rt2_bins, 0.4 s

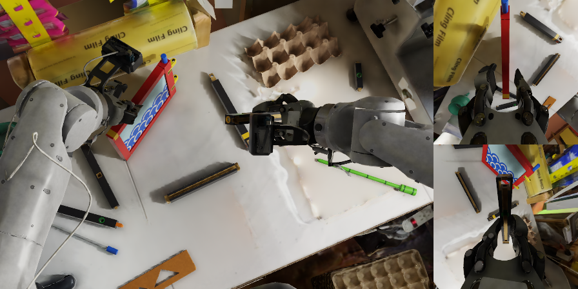R 469 -201 211, 58 50 -64, 81 -36 46, 19. L 605 23 186, 31 -41 -86, -82 -57 -2, 35. Camera 200 2 1063, 28 -12 -95, -39 -92 0

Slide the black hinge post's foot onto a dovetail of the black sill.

0 128 128 129 128 127 128 248 103 96 145 97 150 134 178
